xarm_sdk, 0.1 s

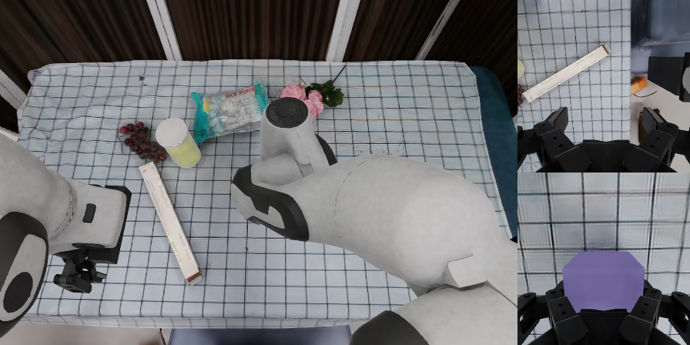R 553 -38 59, 1 1 -100, 3 -100 -1, 65. L 335 238 321, 0 1 -100, -100 2 0, 85. Camera 226 -17 881, 40 3 -92, 4 -100 -2
right.set_servo_cartesian([552.9, -37.9, 58.6, -179.5, -0.4, 1.5])
right.set_gripper_position(654)
left.set_servo_cartesian([335.3, 238.5, 321.3, -179.9, 0.4, -91.0])
left.set_gripper_position(850)

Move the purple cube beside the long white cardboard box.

right.set_servo_cartesian([543.6, -41.2, 73.8, -179.9, 0.4, 1.0])
right.set_gripper_position(255)
